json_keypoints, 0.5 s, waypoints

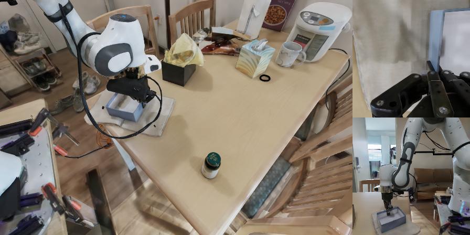R 491 81 39, 0 0 -100, -67 74 0, 3. Camera 358 -421 581, 32 54 -78, 86 -51 0
{"arm": {"points": [491.2, 81.5, 159.2, 498.6, 72.9, 39.2, 483.4, 89.9, 39.2]}}

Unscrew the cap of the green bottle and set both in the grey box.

{"arm": {"points": [491.5, 81.4, 159.2, 510.0, 60.5, 39.2, 472.3, 102.4, 39.3]}}
